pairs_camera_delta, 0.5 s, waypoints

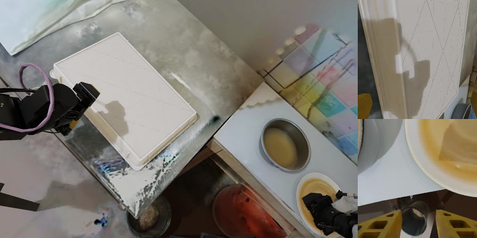R 427 284 774, -10 0 99, 46 89 5, 33. L -267 -35 667, 24 -22 94, 66 -67 -33, 94. Camera 774, 27 -39 -88

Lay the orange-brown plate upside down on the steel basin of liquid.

R: position x=+48 y=+100 z=+5 rotation rx=+9.9 ry=+4.1 rz=+37.2 grip=+6 | L: position x=+0 y=+0 z=+0 rotation rx=+0.0 ry=+0.0 rz=-0.1
